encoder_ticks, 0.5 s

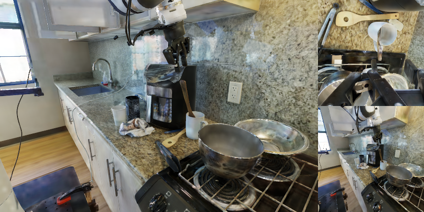R joints -9 -6 12 -120 4 136 80, 611 43 368, 37 6 -93, 92 15 37, 47. Camera 138 -416 427, 58 75 -32, 78 -62 -1
1948,1976,2181,680,2097,3592,2956,47

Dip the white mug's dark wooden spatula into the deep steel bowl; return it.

1948,2042,2184,651,2082,3681,2950,40
